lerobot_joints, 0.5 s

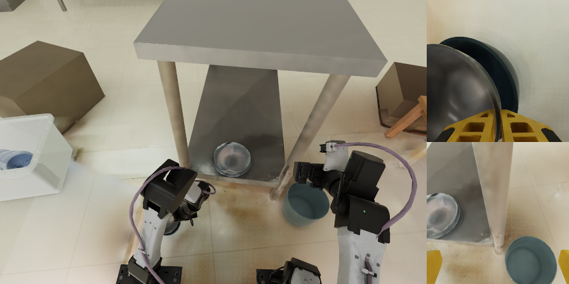R joints -19 52 64 -48 -15 -11, 272 -279 491, 82 -1 -57, -1 -100 0, 94. L joints -27 126 48 -22 -24 -47, 251 181 78, 6 44 -90, 31 -86 -40, 3. Camera -75 19 1036, 62 2 -79, 3 -100 0
{"right_j1.pos": -18.9, "right_j2.pos": 51.6, "right_j3.pos": 63.7, "right_j4.pos": -48.4, "right_j5.pos": -14.6, "right_j6.pos": -10.7, "right_grip.pos": 100, "left_j1.pos": -26.9, "left_j2.pos": 125.6, "left_j3.pos": 47.5, "left_j4.pos": -21.7, "left_j5.pos": -24.3, "left_j6.pos": -46.7, "left_grip.pos": 3}

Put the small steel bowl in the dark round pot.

{"right_j1.pos": -18.9, "right_j2.pos": 51.6, "right_j3.pos": 63.7, "right_j4.pos": -48.4, "right_j5.pos": -14.6, "right_j6.pos": -10.7, "right_grip.pos": 100, "left_j1.pos": -26.8, "left_j2.pos": 128.1, "left_j3.pos": 47.3, "left_j4.pos": -17.9, "left_j5.pos": -24.3, "left_j6.pos": -46.6, "left_grip.pos": 0}
